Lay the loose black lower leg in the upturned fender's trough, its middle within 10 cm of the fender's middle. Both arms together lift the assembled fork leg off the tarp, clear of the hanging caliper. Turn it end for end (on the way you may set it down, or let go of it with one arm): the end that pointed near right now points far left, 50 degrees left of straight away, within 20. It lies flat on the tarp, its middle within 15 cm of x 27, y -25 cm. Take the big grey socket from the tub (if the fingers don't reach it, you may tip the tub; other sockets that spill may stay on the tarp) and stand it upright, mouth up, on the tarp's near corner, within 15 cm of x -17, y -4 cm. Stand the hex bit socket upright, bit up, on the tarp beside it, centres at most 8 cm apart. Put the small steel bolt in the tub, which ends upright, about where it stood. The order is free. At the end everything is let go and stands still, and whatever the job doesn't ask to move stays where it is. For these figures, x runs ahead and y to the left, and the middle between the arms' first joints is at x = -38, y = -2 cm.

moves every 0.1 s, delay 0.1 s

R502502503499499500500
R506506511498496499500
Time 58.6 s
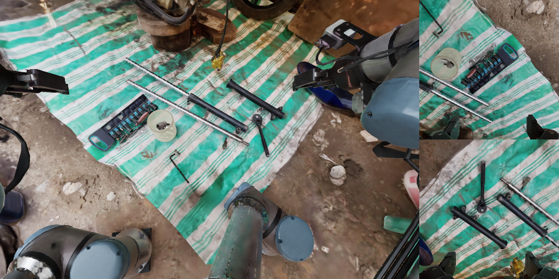C565 R575588334492588547401497490088 L415581316494586551401500488088

R512514524496492497500
R518525540493486495500
R523539557491481493500
R524556573488475491500
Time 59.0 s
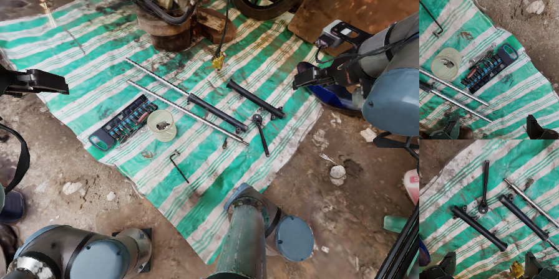C565 R577591339491590543401498484088 L415581316494586551401500488088

R522574586487471490500
R516592595485467489500
R510576575488474492500
R502589577488472491500
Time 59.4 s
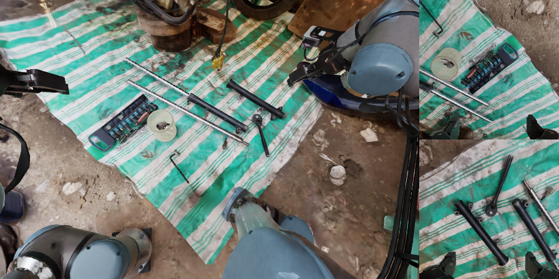C565 R583607358490594531407503462088 L415581316494586551401500488088

R494602577487470491500
R493584560490476493500
R487597562489474493500
R481606558489473492500
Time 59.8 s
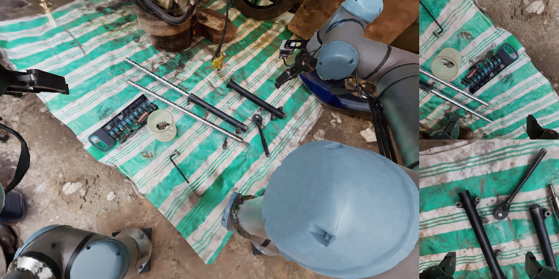C565 R583629375491598519419503442088 L415581316494586551401500488088

R475615556489472492500
R479592542492478494500
R477588535492479494500
R479577527493483495500
